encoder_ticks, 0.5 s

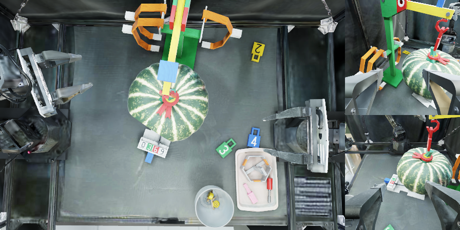R joints -2 -66 52 4 26 -5, 2 -217 345, 0 97 -23, 100 0 2, 61. L joints 44 -54 49 -45 28 47, 146 211 334, 36 -89 -27, -93 -38 0, 62. Camera 0 -2 853, 9 0 -100, 1 -100 0
2026,1302,2638,2098,2346,1987,61,2547,1438,2611,1536,2367,2587,62

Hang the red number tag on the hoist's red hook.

done
